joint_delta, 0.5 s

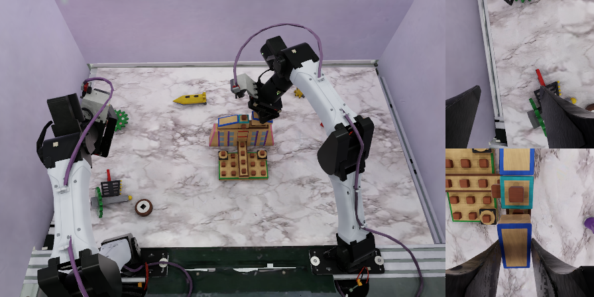R joints 24 130 136 -85 -27 -65, 398 -74 157, -4 48 -88, 100 3 -4, 31. L joints 14 62 65 -48 1 30, 278 396 222, 69 17 -71, -11 -93 -34, 65. Camera -166 52 944, 50 -1 -87, -1 -100 0

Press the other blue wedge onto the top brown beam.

R508465435564509522469 L500500500500500500501
